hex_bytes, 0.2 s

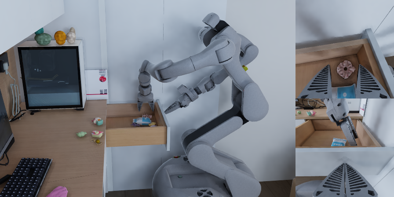R 126 822 1988, -81 57 -8, -10 1 100, 0. L -11 819 2024, 3 89 46, 100 1 -7, 82. Camera 768, 0 34 94, 100 0 0

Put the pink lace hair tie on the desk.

800800800800800800FFF76E82E9257F181D81F4C4
